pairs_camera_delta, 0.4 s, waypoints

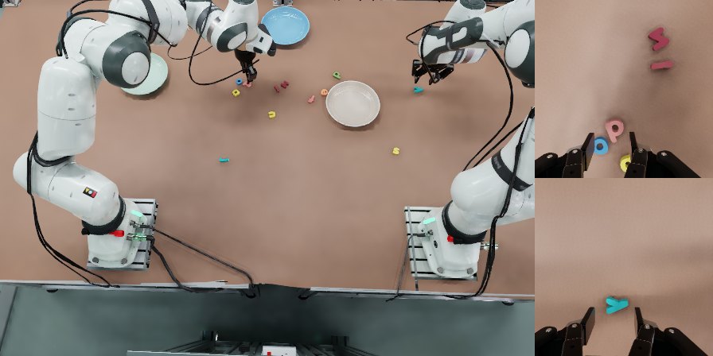R 576 -359 1338, 1 37 93, 99 14 -7, 49. L -74 -385 1356, 1 37 93, 40 85 -34, 44. Camera 1174, -1 -37 -93

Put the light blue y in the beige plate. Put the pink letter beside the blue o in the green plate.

R: position x=+1 y=+17 z=+36 rotation rx=-0.4 ry=-0.3 rz=-0.9 grip=+1 | L: position x=+2 y=+16 z=+37 rotation rx=+0.2 ry=-0.2 rz=-1.1 grip=+1
